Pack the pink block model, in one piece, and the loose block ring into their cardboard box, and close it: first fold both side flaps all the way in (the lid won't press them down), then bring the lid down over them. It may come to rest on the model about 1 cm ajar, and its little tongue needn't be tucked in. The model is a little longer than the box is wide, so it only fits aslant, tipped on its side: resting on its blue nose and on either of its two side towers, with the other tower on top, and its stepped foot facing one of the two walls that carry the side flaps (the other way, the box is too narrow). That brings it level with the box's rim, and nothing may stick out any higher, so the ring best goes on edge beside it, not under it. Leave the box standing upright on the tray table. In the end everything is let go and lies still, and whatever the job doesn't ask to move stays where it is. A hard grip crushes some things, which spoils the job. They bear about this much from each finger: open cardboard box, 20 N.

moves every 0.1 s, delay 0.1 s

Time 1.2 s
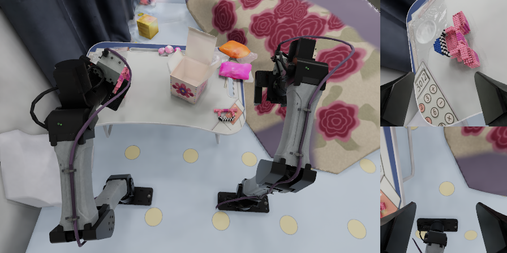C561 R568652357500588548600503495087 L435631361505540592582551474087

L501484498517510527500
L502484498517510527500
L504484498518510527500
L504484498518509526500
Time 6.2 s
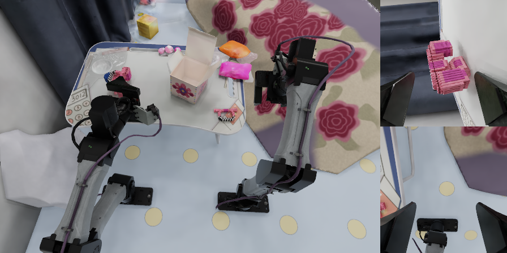C561 R568652357500588548600503495087 L446646368523524594498597476087

L498496505
L498496502
L498497502
L498497502
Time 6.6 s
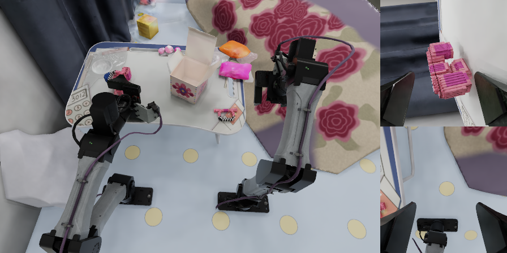C561 R568652357500588548600503495087 L446646370523525594497597475087

L498497502
L498498502
L498500501
L498502500
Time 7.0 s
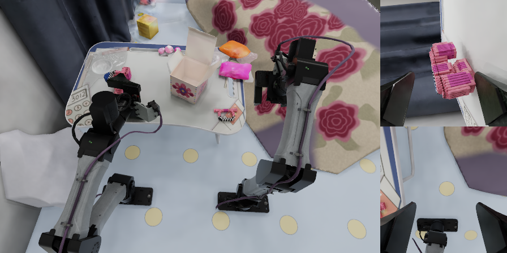C561 R568652357500588548600503495087 L446645370522524594497597476087

L499502500
L500502499
L500502499
hold
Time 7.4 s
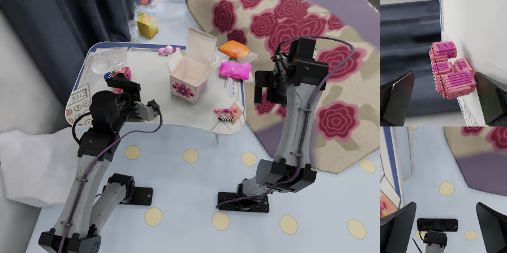C561 R568652357500588548600503495087 L446645370522524595498597476087

hold
hold
hold
hold
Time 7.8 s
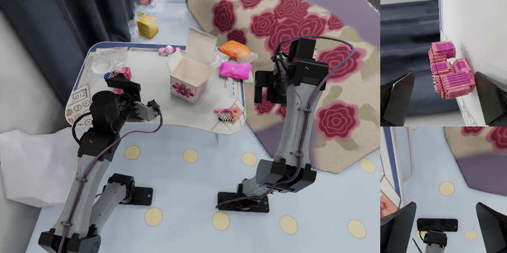C561 R568652357500588548600503495087 L446645370522525594498597475087

hold
hold
hold
L500498501501500500485
L500496501501500500485
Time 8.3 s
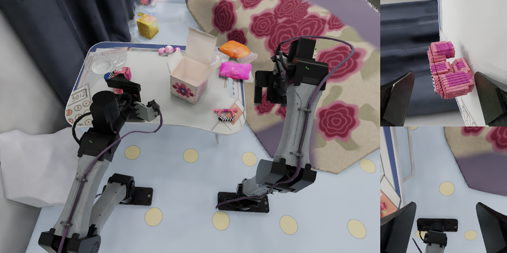C561 R568652357500588548600503495087 L446646370521525594498597475084

L500495501501500500475
L500493502501500500484
L500496502500500500460
L500499502500500500460
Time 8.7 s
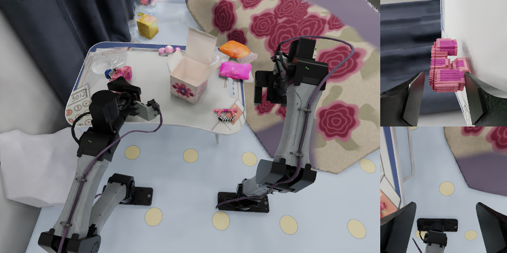C561 R568652357500588548600503495087 L446644370522524595498597476047

L500501501500500500460
L500501501500500500460
L500501501500500500460
L500497501
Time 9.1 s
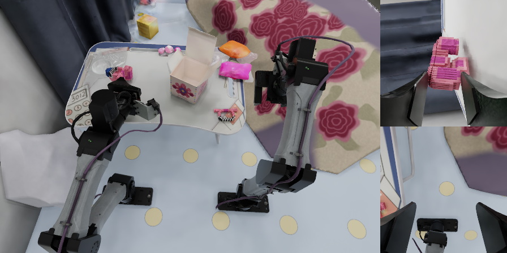C561 R568652357500588548600503495087 L446644370522525595498597475047

L500493501
L500485501
L500477500
L500470500
L500467499
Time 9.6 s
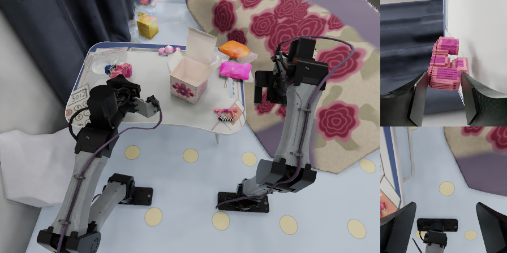C561 R568652357500588548600503495087 L446640371521525594498597474047

L500479500
L500491500
L500502499
L500502500
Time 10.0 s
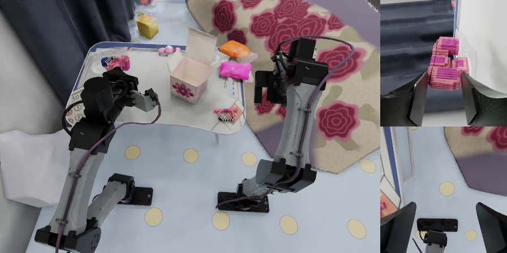C561 R568652357500588548600503495087 L446633370522524595499597475047

hold
hold
L500498500
L500498500
L500498500
L500498500
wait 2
L500498500
L505488501499499493490
L511478503497498485490
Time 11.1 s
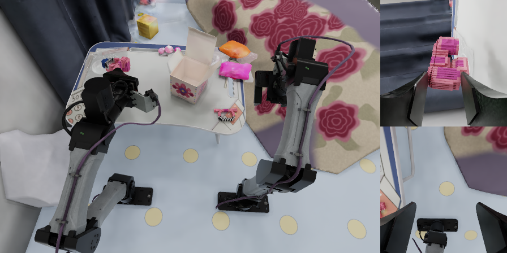C561 R568652357500588548600503495087 L446633370522525594499597474047

L516470503495497477490
L517472502493495474490
L516479500490494472490
L516484499489493472490
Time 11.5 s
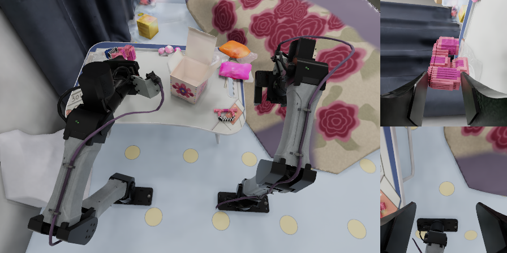C561 R568652357500588548600503495087 L453619372527522594521594472047

L516485498489493472490
L516486497489493471490
L517485497489493471490
L517485498489493471490
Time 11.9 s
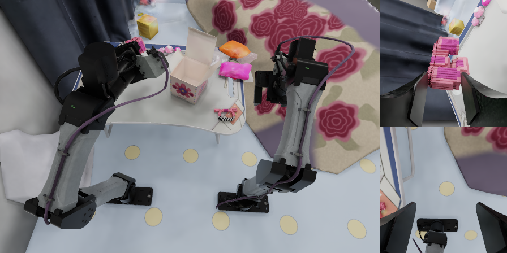C561 R568652357500588548600503495087 L459611373529521593543584468047

L520487499489493472490
L521488499489494472490
L524490498489495472490
L525491497489495472490
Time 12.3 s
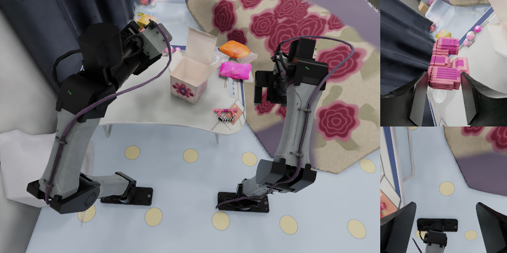C561 R568652357500588548600503495087 L469601373532518593568564464047

L530495493487496472490
L534499491485497473490
L536507488483497474490
L536514486481497476490
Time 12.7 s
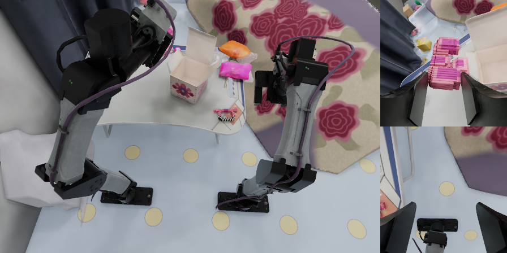C561 R568652357500588548600503495087 L479595370538516591581542459047

L533524489478496479490
L528527493478494483490
L520527497481494488490
L515527502483494492490
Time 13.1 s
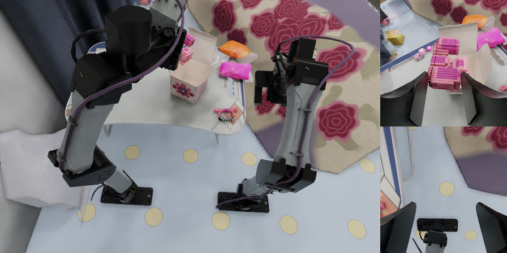C561 R568652357500588548600503495087 L492597366542524588588514454047

L510525504486494495490
L509521506488495496490
L508521505490496497490
L507518504491497498490
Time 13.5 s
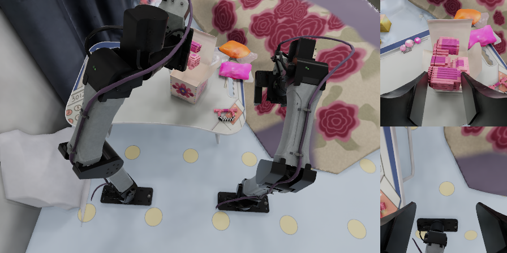C561 R568652357500588548600503495087 L495601368540530586590506456047

L506517504492497499490
L507518505492497500490
L507519506492498500490
L506517504492498500490
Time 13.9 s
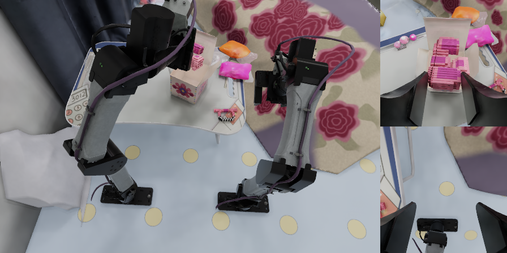C561 R568652357500588548600503495087 L497604369539534586591501458047

L504513502494498500490
L502511501495499500490
L500511500495499501490
L500511500496499502490
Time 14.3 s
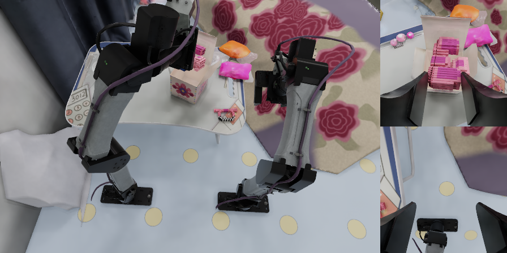C561 R568652357500588548600503495087 L498605369539535585591498459047

L501511500496500502490
L501511501496500502490
L501510501496500502490
L502509501497500502490
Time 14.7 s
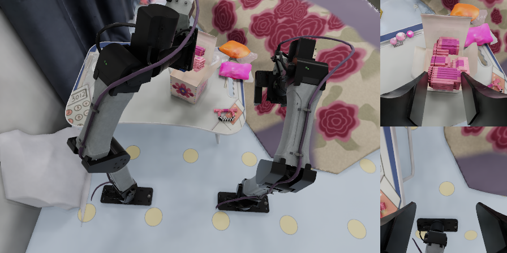C561 R568652357500588548600503495087 L498605369539536585591498459047

L502507501
L501502500
hold
hold
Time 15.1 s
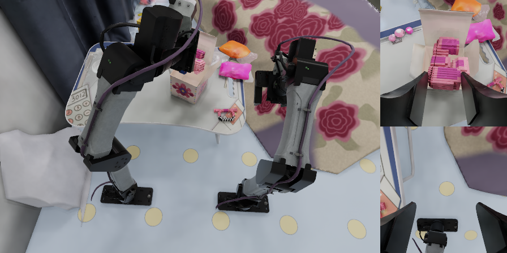C561 R568652357500588548600503495087 L498607370538539584591499460047

hold
hold
L499498499
L499497499
L499497499
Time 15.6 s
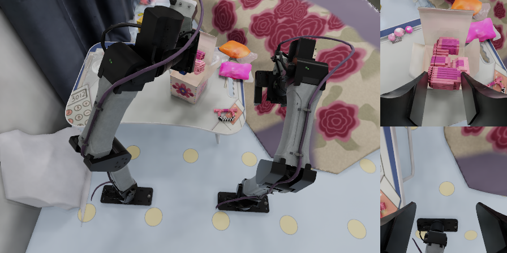C561 R568652357500588548600503495087 L499608370537539584591499460047

L499497499
L498504501498500501490
L496509503496500502490
L496515504494500503490
L496521505492499505490
